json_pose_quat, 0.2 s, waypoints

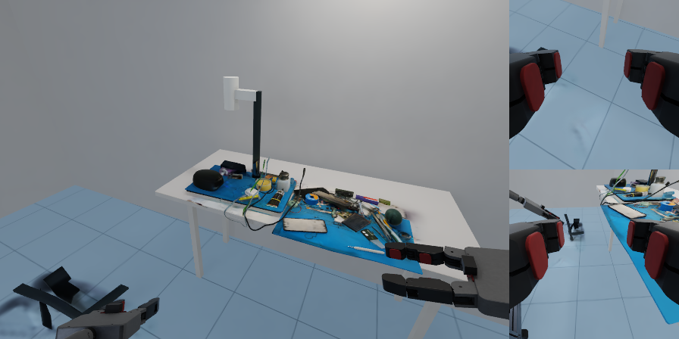R 617 -395 71, 47 83 -31, 87 -49 0, 106. L 709 413 -241, 75 0 -66, 0 -100 0, 106. Base. Camera 128 0 612, 90 -1 -44, -1 -100 2
{"right": {"position": [0.617, -0.395, 0.071], "rotation": [0.295, -0.699, -0.407, -0.509], "gripper": 0.106}, "left": {"position": [0.709, 0.413, -0.241], "rotation": [0.001, -0.912, 0.002, -0.410], "gripper": 0.106}, "base": [0.000, 0.000, 0.000]}

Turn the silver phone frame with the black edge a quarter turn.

{"right": {"rotation": [0.294, -0.699, -0.407, -0.509]}, "base": [0.009, -0.004, 0.017]}
